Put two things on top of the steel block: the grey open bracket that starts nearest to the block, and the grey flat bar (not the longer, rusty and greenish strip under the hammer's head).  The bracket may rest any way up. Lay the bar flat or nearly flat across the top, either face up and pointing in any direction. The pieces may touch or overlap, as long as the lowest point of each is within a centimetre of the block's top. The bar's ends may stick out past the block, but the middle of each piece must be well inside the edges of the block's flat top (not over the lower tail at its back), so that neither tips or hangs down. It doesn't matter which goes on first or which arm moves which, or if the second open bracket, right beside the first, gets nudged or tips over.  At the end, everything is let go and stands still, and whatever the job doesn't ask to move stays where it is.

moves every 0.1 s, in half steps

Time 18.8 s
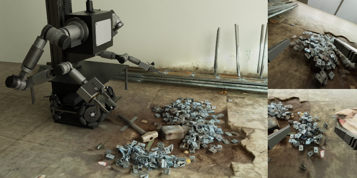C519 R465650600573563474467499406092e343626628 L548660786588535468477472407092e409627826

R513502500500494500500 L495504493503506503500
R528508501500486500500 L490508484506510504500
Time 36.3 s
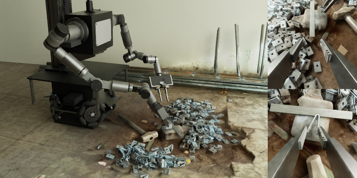C519 R545709671546587519537501407023e442628639 L546689721518577438404501473037e493634828

hold
hold
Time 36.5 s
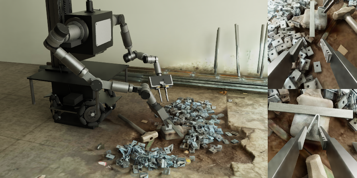C519 R545709671546587519537501407023e442628639 L546689721518577438404501473037e493634828

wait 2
R507504508
R512508515
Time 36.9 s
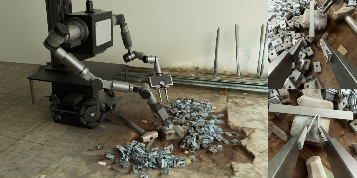C519 R546710672546587519537501407023e443627640 L546689721518577438404500473037e493634828

R509508512
R505510507
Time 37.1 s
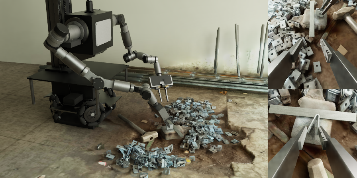C519 R547711673546587519537501407023e444626641 L546689721518577438404500473037e493634828

R503506501500500500514
R502500499500500500514
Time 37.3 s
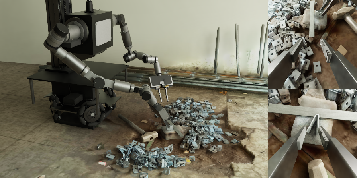C519 R547711673546587519537501407031e445626641 L546689721518577438404500473037e493634828

R500500500500500500511
hold
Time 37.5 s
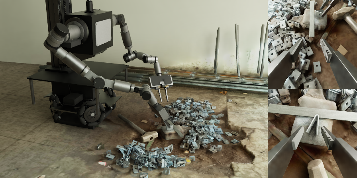C519 R547711673546587519537501407036e445626641 L546689721518577438404500473037e493634828

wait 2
R495484498
R490470497
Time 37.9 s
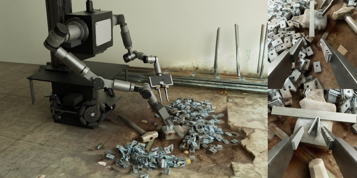C519 R547708674547586520538501407036e443627640 L546689721518577438404500473037e493634828

R478450491
R464436483
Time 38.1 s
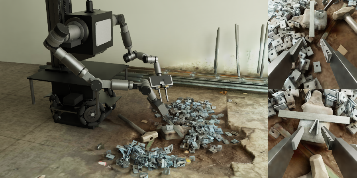C519 R545701673547586520538501407036e440630639 L546689721518577438404500473037e493634828

R439438473
R419444465
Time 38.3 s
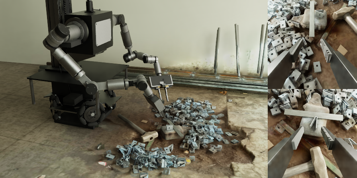C519 R538694670547586520538501408036e434634635 L546689721518577438404500473037e493634828

R422460466
R434468471
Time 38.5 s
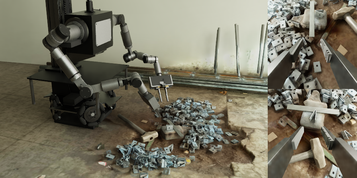C519 R530690667547586519538500407036e428637633 L546689721518577438404500473037e493634828

R453478481
R472486487
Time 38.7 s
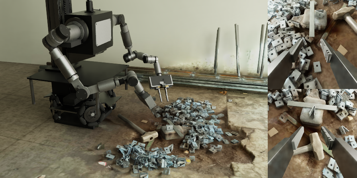C519 R526688665547586519538500407036e424638631 L546689721518577438404500473037e493634828

R487494494
R495500498
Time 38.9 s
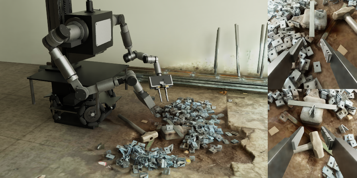C519 R525688664547586519538500407036e424639630 L546689721518577438404500473037e493634828

hold
hold
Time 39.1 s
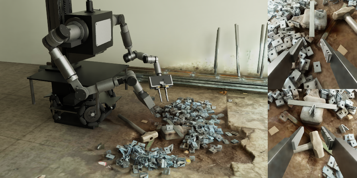C519 R525688664547586519538500407036e423639630 L546689721518577438404500473037e493634828

hold
hold
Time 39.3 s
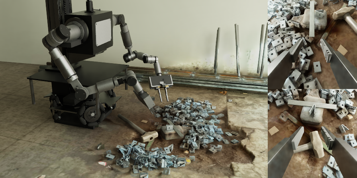C519 R525688664547586519538500407036e423639630 L546689721518577438404500473037e493634828

hold
hold
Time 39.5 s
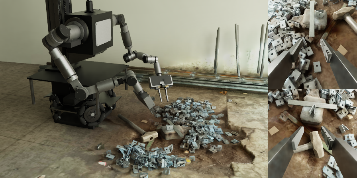C519 R525688664547586519538500407036e423639630 L546689721518577438404500473037e493634828

hold
hold
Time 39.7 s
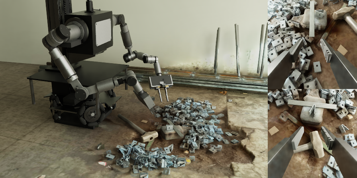C519 R525688664547586519538500407036e423639630 L546689721518577438404500473037e493634828

hold
hold
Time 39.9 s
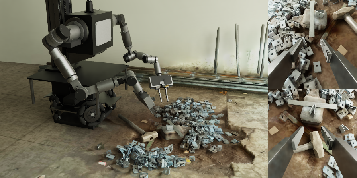C519 R525688664547586519538500407036e423639630 L546689721518577438404500473037e493634828

hold
hold
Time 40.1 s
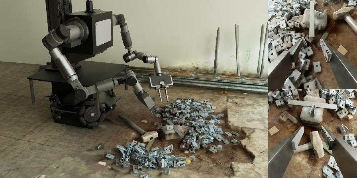C519 R525688664547586519538500407036e423639630 L546689721518577438404500473037e493634828

done
